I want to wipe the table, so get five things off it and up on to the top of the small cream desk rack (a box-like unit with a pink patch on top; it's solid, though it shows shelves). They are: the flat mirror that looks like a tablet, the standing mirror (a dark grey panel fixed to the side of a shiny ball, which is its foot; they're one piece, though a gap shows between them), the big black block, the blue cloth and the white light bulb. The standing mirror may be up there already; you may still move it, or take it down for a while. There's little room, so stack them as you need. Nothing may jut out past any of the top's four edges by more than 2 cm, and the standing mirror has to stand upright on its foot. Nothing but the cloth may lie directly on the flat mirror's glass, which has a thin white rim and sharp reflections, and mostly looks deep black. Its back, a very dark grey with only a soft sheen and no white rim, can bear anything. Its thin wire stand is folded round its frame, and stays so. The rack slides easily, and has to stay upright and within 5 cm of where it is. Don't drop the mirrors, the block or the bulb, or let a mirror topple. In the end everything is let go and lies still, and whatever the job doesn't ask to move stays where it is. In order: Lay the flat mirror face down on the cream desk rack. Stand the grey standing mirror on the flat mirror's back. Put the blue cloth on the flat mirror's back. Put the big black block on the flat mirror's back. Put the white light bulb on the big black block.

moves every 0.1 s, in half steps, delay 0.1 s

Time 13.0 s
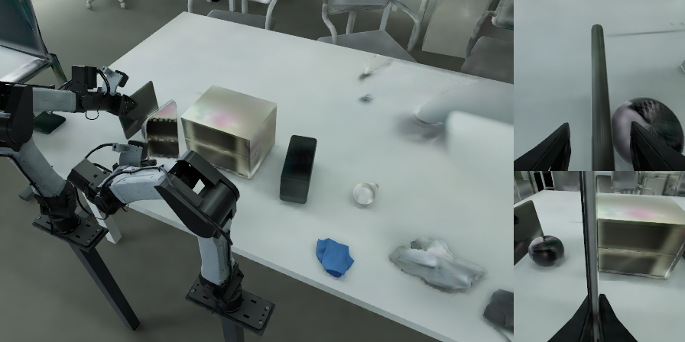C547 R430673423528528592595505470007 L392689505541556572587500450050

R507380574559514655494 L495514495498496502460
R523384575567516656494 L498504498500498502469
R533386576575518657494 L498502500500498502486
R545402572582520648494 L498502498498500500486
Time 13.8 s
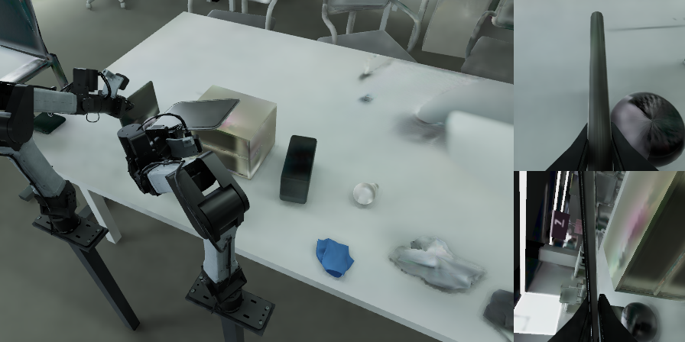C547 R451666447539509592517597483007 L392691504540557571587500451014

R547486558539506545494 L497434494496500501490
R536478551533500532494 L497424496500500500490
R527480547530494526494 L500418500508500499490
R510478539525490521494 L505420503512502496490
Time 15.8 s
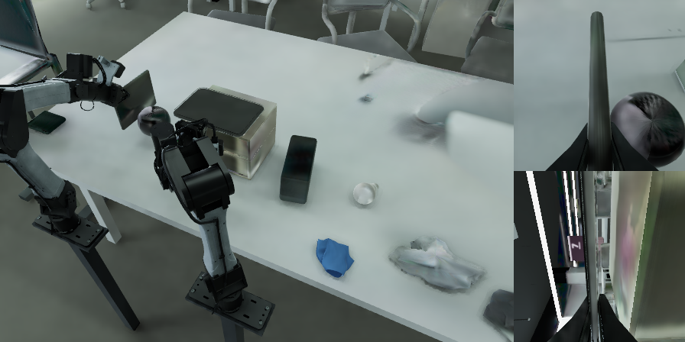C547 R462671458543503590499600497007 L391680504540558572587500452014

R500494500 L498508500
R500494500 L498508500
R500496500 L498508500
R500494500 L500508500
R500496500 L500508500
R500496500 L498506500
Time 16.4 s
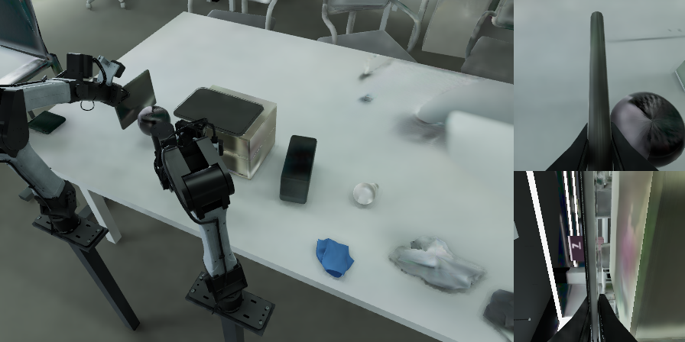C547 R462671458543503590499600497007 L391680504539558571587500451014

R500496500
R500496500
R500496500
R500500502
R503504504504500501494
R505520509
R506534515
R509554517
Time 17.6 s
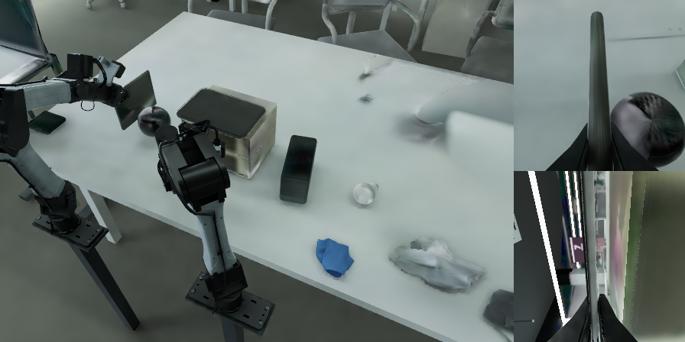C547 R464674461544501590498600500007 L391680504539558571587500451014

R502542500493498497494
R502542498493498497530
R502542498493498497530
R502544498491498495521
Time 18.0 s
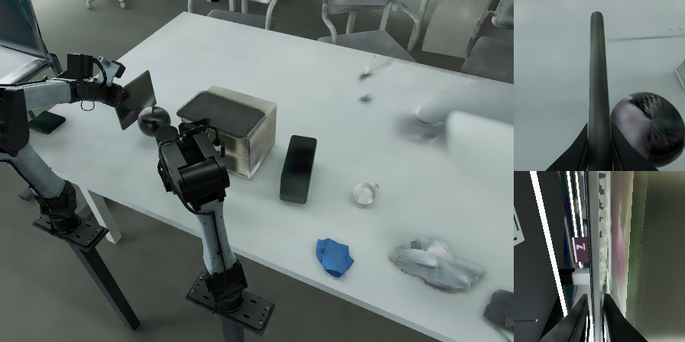C547 R464673461544499590496600503035 L391680504539558571587500451014

R502548498489500494500
R502546498487500494500
R502534498491500495500
R501520496493500497500
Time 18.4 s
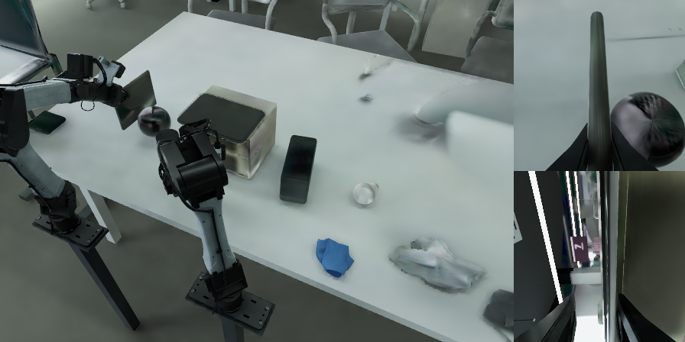C547 R464677461544501590497600500035 L391680504539558571587500451014

R501518492493502497500
R495514479493502497500
R489510465496504499500
R479512451489500492500
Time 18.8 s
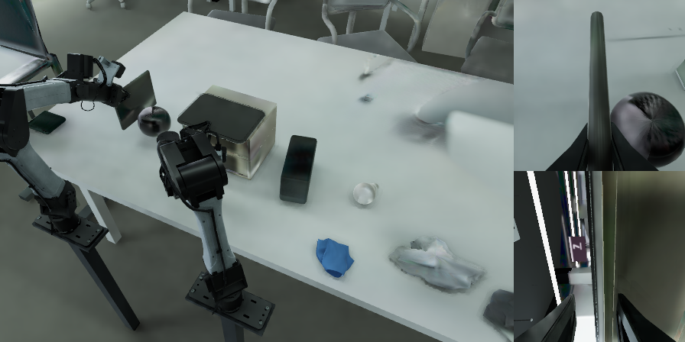C547 R464680459543503590499600497035 L391680504539558571587500451014

R465508440486498488500
R470502444469490470500
R479504453453486452500
R493510463436478435500
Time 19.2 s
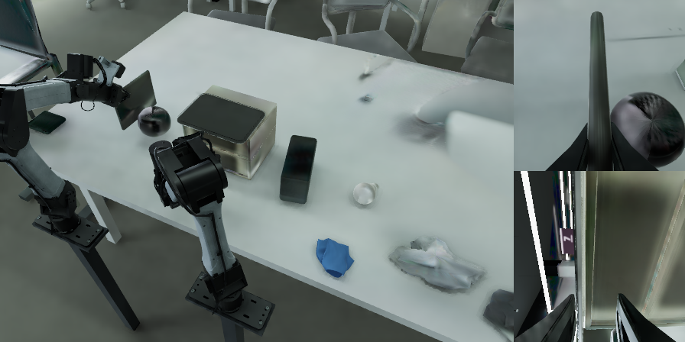C547 R459682452539508592509599487035 L391680504539558571587500451014

R494520471422470424500
R494528473412462420500
R497526476408458420500
R503516477406456425500
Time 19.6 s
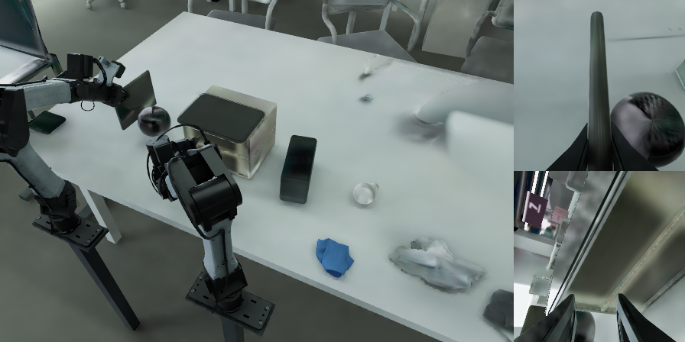C547 R458684450531526591540583462035 L391680504539558571587500451014

R510518472405454427500
R511518466401452431500
R512518460398450436500
R513512466401452446500
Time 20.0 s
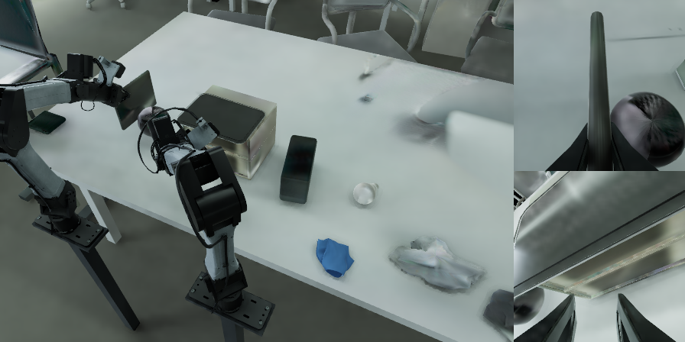C547 R458684450525554581571546447035 L391680504539558571587500451014

R516518473404454451500
R522520487422464463500
R524512501442472474500
R527506506461482483500
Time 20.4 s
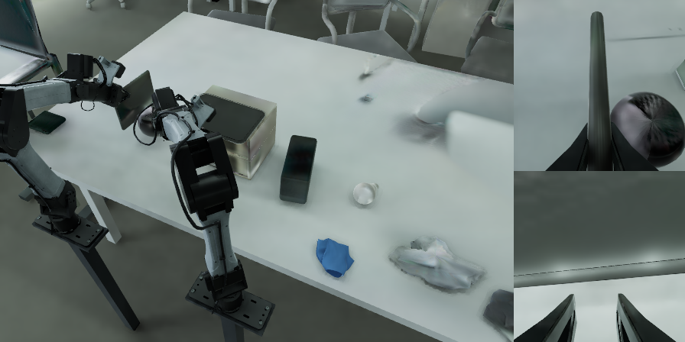C547 R459684454523577559588510453035 L391680504539558571587500451014

R528500512474490488500
R526496514484494490500
R525490521491498493500
R523486519495500495500
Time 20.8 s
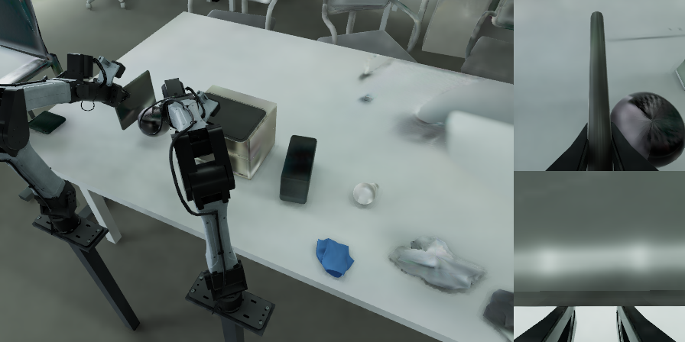C547 R462686458523582553590503456035 L391680504539558571587500451014

R521482519
R516482510
R511482505
R508482499
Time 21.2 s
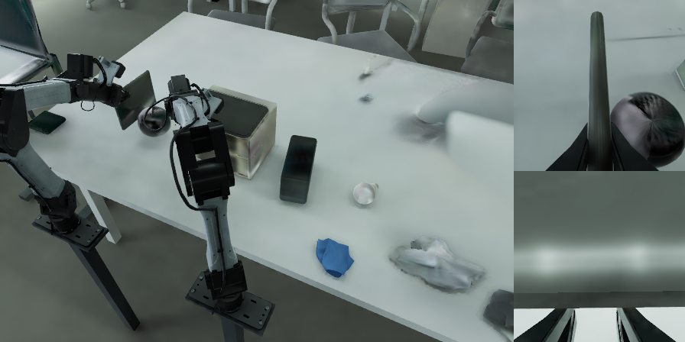C547 R464686461523582552590503457035 L391681504539558571587500451014

R506482499
R506482499
R506482499
R508484497
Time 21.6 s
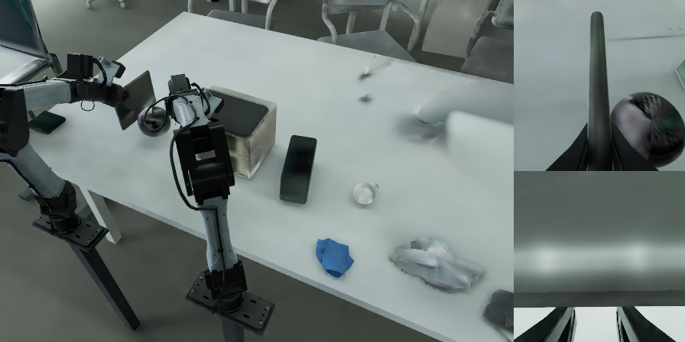C547 R464685461523582552590502457035 L391681504539558571587500451014

R508492497
R508496497
R506496497
R506498497
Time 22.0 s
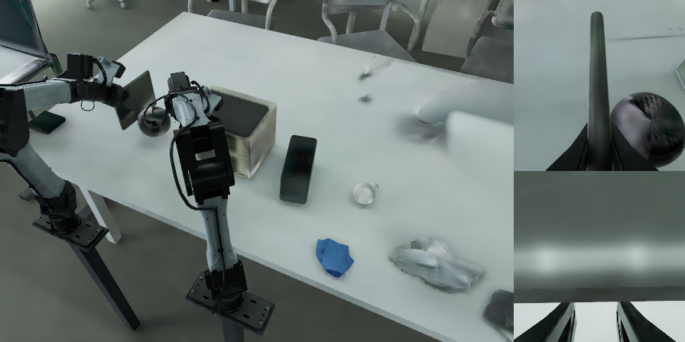C547 R464684461523583552590502457035 L391681504539558571587500451014

R504498499
hold
hold
hold
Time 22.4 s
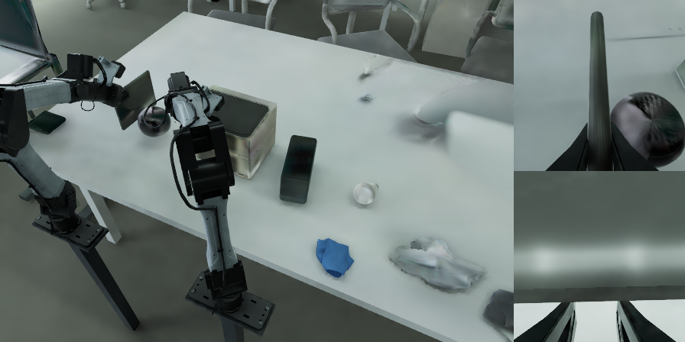C547 R465684461524582551590500456035 L391681504539558571587500451014

hold
R496496488500502500500 L501488496496498501490
R493492477 L501478490492496501490
R489490439492498499500 L506436489492494501490
R486486403484494500500 L515396490494490501490
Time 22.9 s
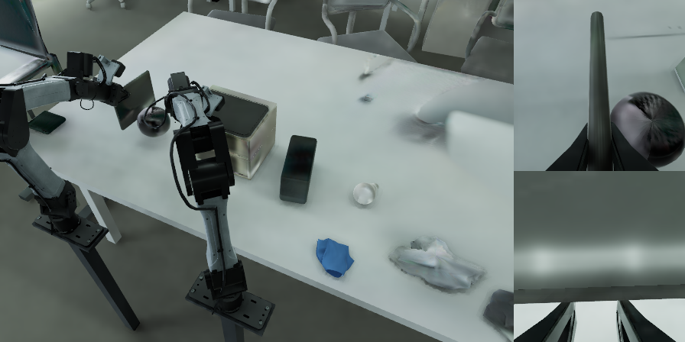C547 R465684460526582550590499456035 L391679504539560570587500451014

R502488362470484504500 L531364487498488498490
R524492343461476508500 L540350482500486498490
R558508340456470515540 L553360472498484498490
R578524343452464519540 L558376467492482499490
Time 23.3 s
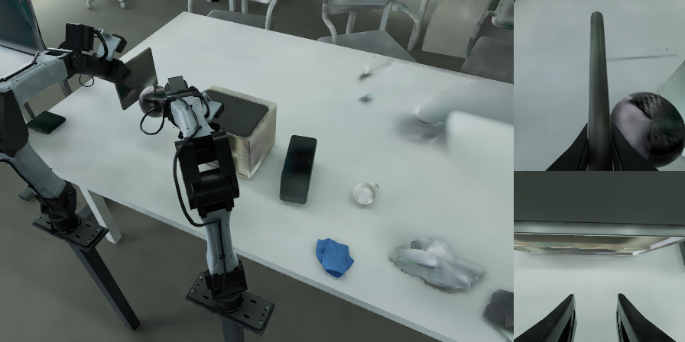C547 R467681444523587543592495461045 L399656505538558572588501452014

R593536349459460526540 L572402465490482501490
R586536354468454533523 L581426470488480502490
R579536361485450538513 L592452466488482504490
R572532370498446541500 L598462466490482503490
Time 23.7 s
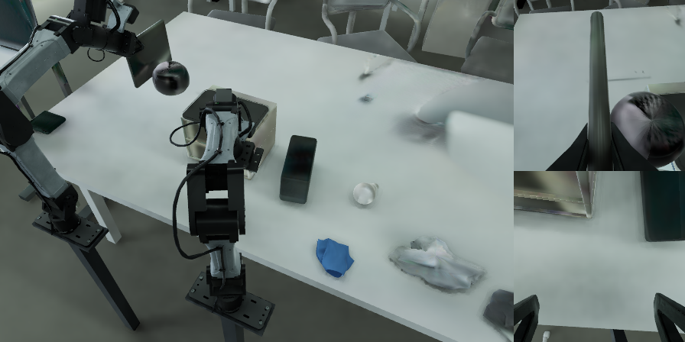C547 R492685420511595528595498470097 L419633499540556572587500451014

R570532381514446538500 L594476468494482501490
R565528392528446536500 L591484473498482500490
R565528402542448526500 L574500481500482498490
R562524412555450518500 L561510489504480497490
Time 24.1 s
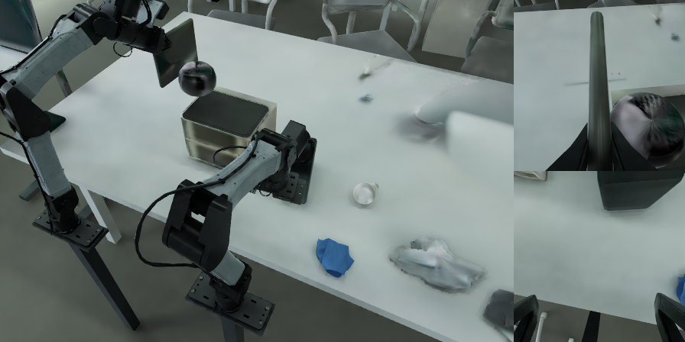C547 R512689402497595532596511476097 L438630492542558569586499449014

R563522422567454502500 L538520497504480499490
R571522433574460491500 L525522502506482499490
R582532440577470477500 L509520509506482499490
R599532443581480462500 L500520514506484499490
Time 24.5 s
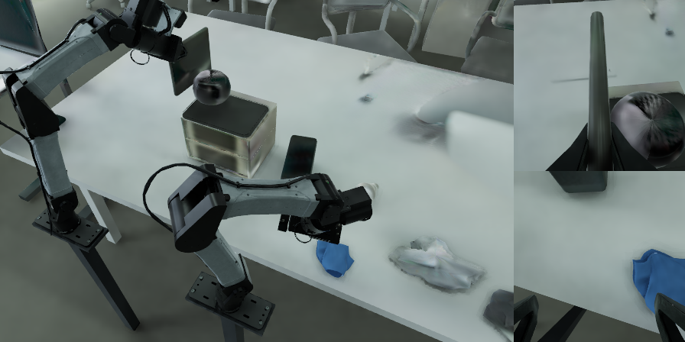C547 R533696380494584554597517485097 L447635488541561568586499449014

R597538458574490455500 L494510517508484499490
R595542470566498452500 L494500517510486497490
R560534497551496464500 L496492517511486494490
R534524513539496476500 L496488517511486494490
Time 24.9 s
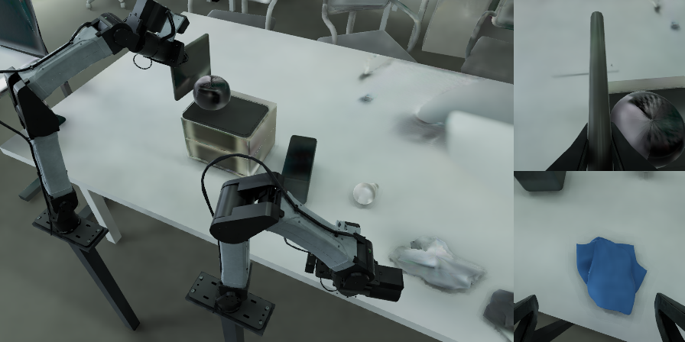C547 R549706368507569572599505485097 L447637488539562568587500450014

R512502525530496486500 L496488515511488494490
R498490527527498492500 L496488513509488495490
R488488526524500497500 L495488511509490495490
R483488525524500501500 L493484507507492495490
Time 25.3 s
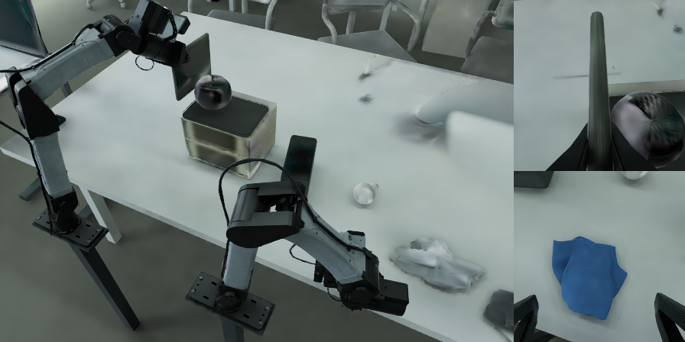C547 R552708368511565575599498487097 L447638489537561570588500453014

R481490525523500503500 L495484505505494495490
R481488525523500503500 L494484501504496497490
R485488522521500503500 L496486499
R490486518516500502500 L495488497
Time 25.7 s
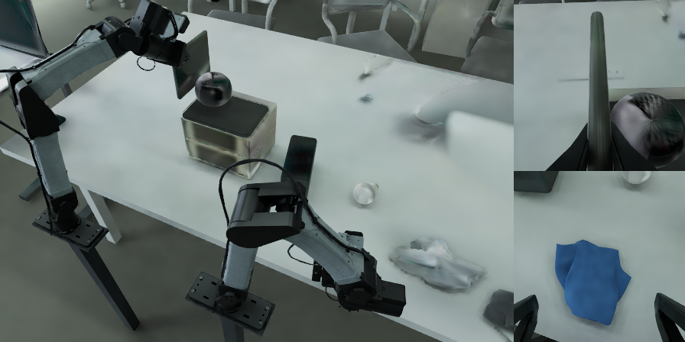C547 R550708369510562578599500487097 L447638490535559573590500456014

R496488513512500500500 L497488496
R497492508508500501500 L497490496
R497496505 L497490496
L497490496
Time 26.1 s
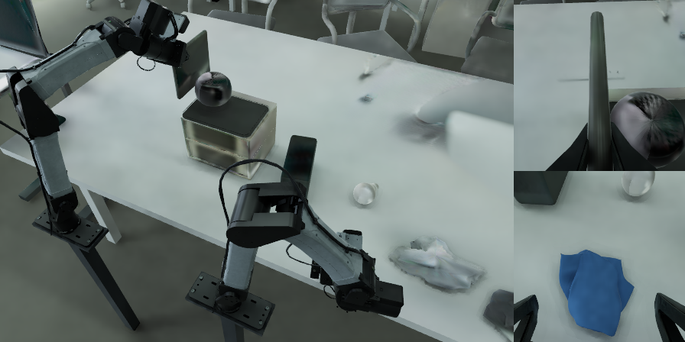C547 R550706371511558581599500487097 L447638490535559573590500456014

L497490496
L497490496
L497490496
L497494496
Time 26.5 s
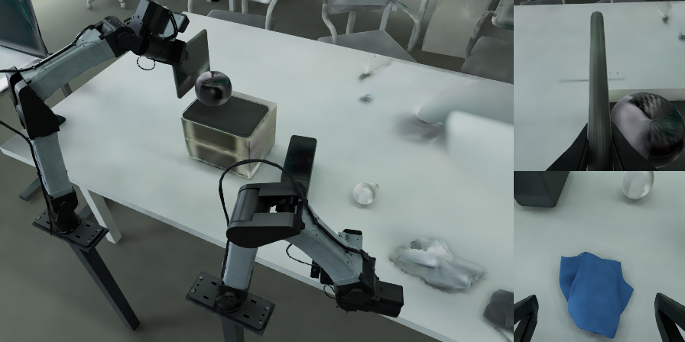C547 R550706371511557581599499487097 L447637490536558573590500456014

L497498496
L497502496
L499506496
L500506498
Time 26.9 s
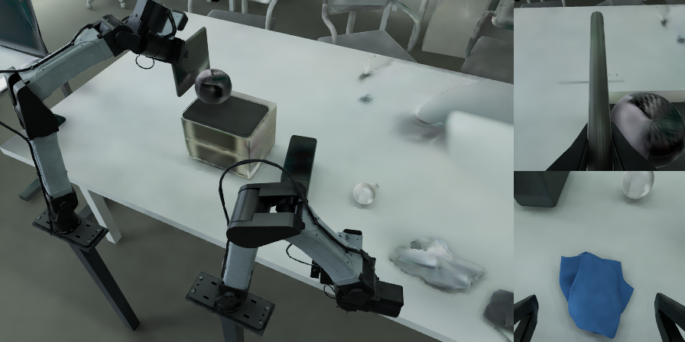C547 R550706371511557581599500487097 L447636490536558573590500456014

L500506498
L500504500
hold
hold
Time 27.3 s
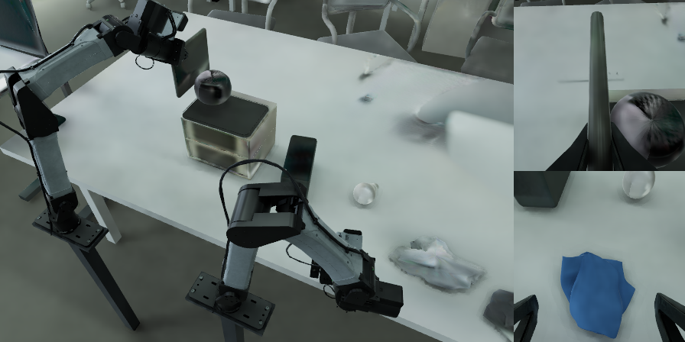C547 R550706371510557581599500487097 L447636490536558573590500456014

L502506502502500498490
L503510504
L502528502
L505546503
L507554505
L509552507
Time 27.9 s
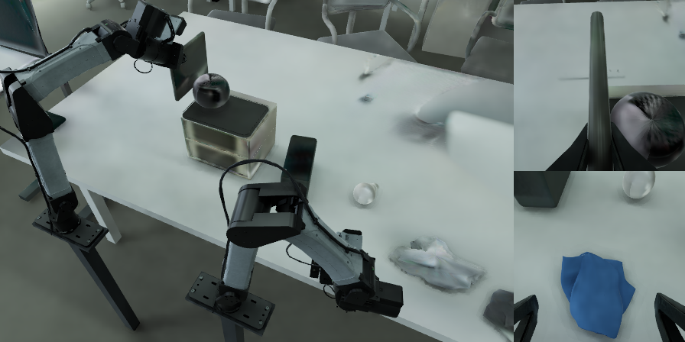C547 R550706371510557581599500487097 L445641488535559572590501456014

L511534508
L511516508503500495490
L511508508
L509508507
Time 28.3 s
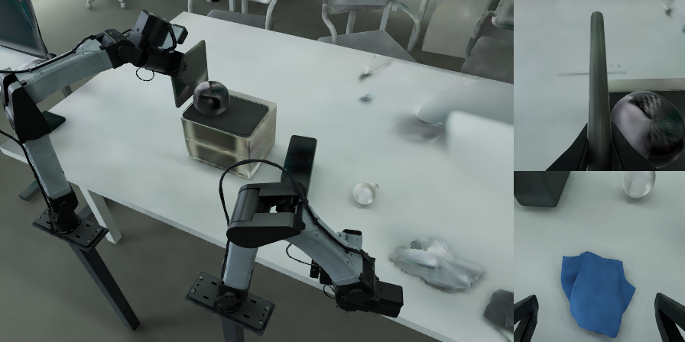C547 R550706371510558581599500487097 L445644489535559572590501456014

L509510507502500498536
L509510507502500498536
L507514505500500500527
L502546500492500511500
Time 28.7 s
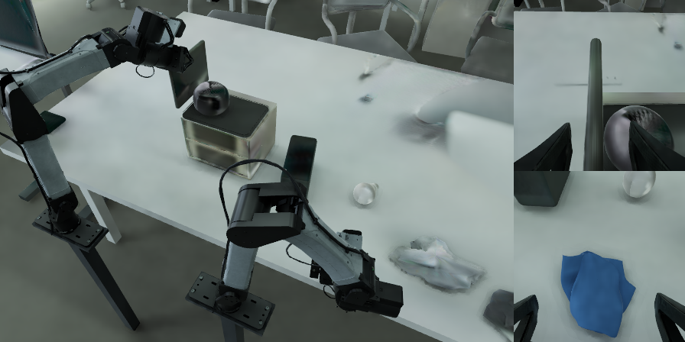C547 R550706371510558581599501487097 L446638490540552576590496456048

L500568500486500518500
L500568500487500520500
L498566500486500518500
L498556500488500518500
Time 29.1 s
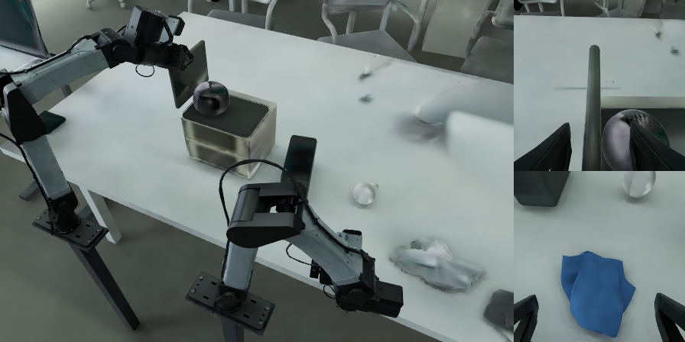C547 R550706371510558581599501487097 L447638490540552576590495456049

L496542499492500513500
L496520499495500509500
L496506499
hold
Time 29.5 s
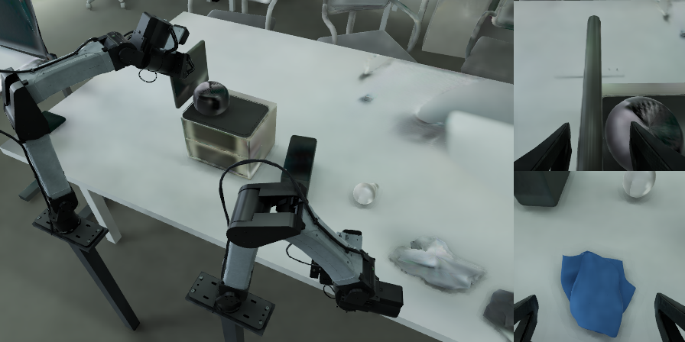C547 R550706371510558581599501487097 L447645489536558573590499456049

L500496500
L500494502
L500494502
L502494502
L502494502
L502494502
L500492500
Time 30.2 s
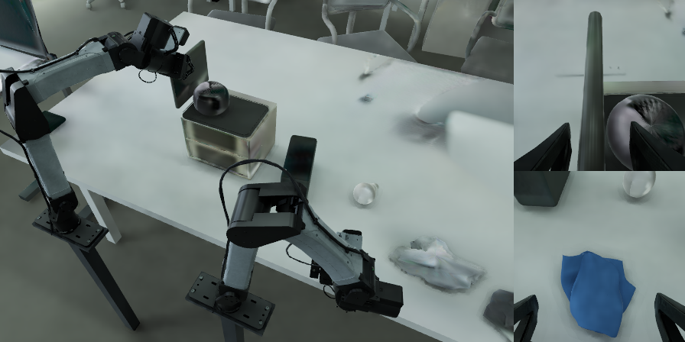C547 R550706371510558581599501487097 L446646489536558573590500456049

L500492500
L500492500
R507508505500502498500 L495486493
R516518510499502496500 L488480484498500502500
R520540523499504494500 L479460469
R525558533499504492500 L469440454496498503500
R521566545501502494500 L457426442
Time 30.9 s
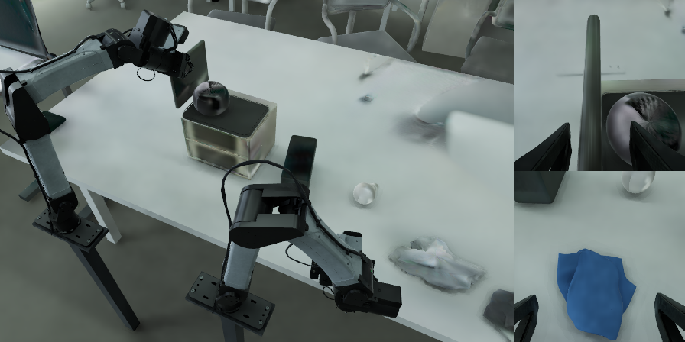C547 R550712373510558581599502486097 L446642487535559572590501455049

R525566545501502492500 L444420433498498500500
R524552539501502492500 L412426422
R521538531501500492500 L382428412
R521520521501500492500 L366432410
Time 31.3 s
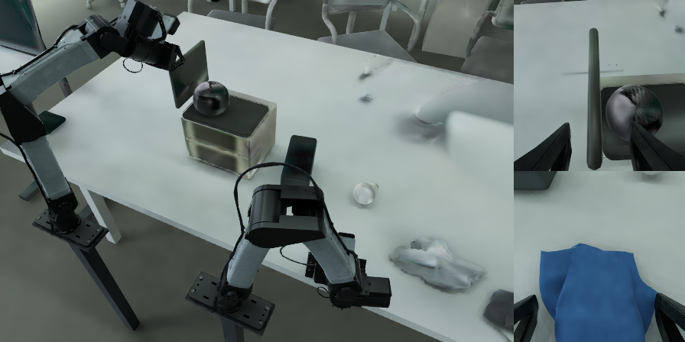C547 R549722379508558581599504487097 L438631477535560572589502454049

R518510516501500492500 L364438413499496494500
R514506510499502494500 L394462435
R509504509 L425482454498498498500
R507504507 L459502480
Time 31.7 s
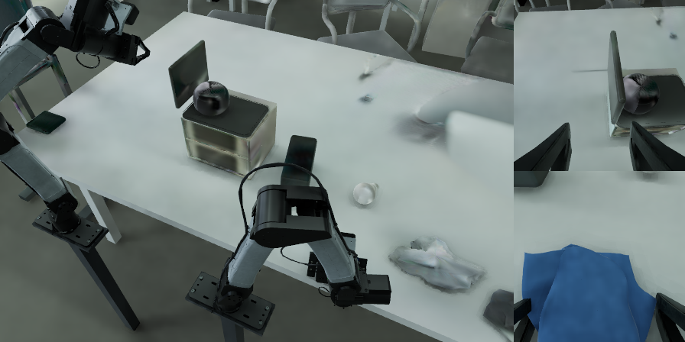C547 R551723380509557581599502487097 L423620466538556574589500455049

R505504507 L478510491494498501500
R505504507 L485510494
R503504506 L487508496
R503502504500500498495 L487506496
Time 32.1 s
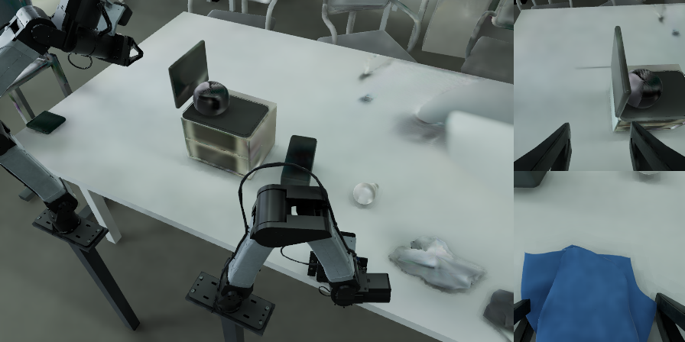C547 R551723381510557581599501487097 L420620465536557574589501455049

R500502502500500500495 L490504497
R498502500500500500495 L491504495
R498502500500500500495 L495504493
R498502500500498500495 L495504495
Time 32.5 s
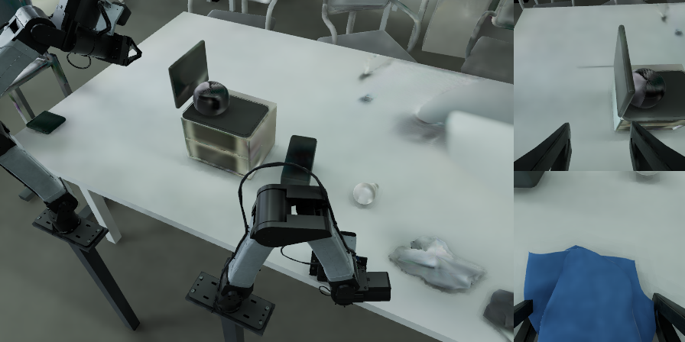C547 R552723381511557581599500486090 L419620465536558574590501456049

R498502500498498500495 L497502496
R498502498498498500495
R498502498498498500495
R498502498498500500495
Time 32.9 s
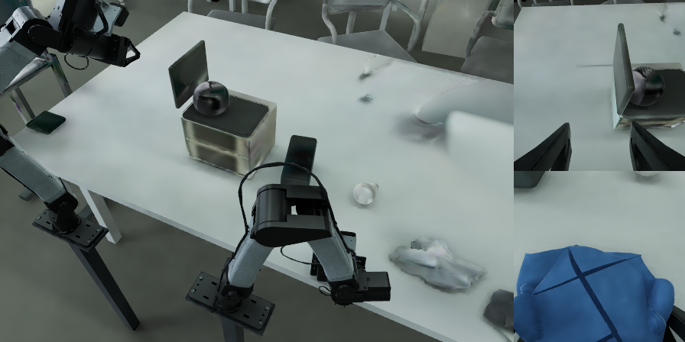C547 R552723381511557581599500486086 L418620465536558573590500456049

R498502498498500500495
R498502498498500500495
R498502498498500500508
hold
